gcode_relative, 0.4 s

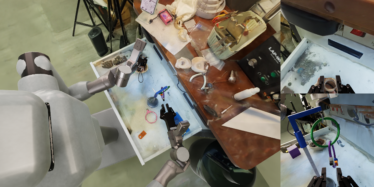R 421 22 120, 12 98 -15, 95 -16 -29, 20. L 403 331 153, 61 50 -61, 63 -78 0, 23. Camera 244 -56 924, 8 23 -97, 94 -34 0

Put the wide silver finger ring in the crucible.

T1 G91 G1 X0.0 Y0.0 Z0.0 A0.0 B0.0 C0.0 S20.5
T2 G91 G1 X-8.7 Y-0.1 Z-38.3 A-2.3 B2.6 C0.3 S0.0
